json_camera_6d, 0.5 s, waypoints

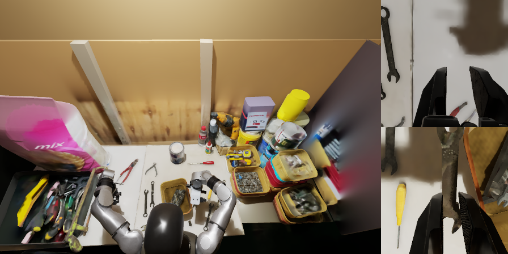R 31 391 911, -3 76 64, -99 -9 6, 14. L -408 397 863, 1 78 62, -99 10 -11, 21. Camera 1051, 2 -66 -75
{"right": {"position": [0.031, 0.391, 0.911], "rotation": [-0.106, 0.639, -0.762, -0.994, -0.092, 0.061], "gripper": 0.014}, "left": {"position": [-0.408, 0.397, 0.863], "rotation": [0.148, 0.617, -0.773, -0.989, 0.102, -0.108], "gripper": 0.021}}

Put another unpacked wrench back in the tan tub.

{"right": {"position": [-0.081, 0.396, 0.913], "rotation": [-0.025, 0.694, -0.720, -0.999, -0.034, 0.002], "gripper": 0.000}, "left": {"position": [-0.408, 0.397, 0.863], "rotation": [0.148, 0.617, -0.773, -0.989, 0.102, -0.108], "gripper": 0.021}}
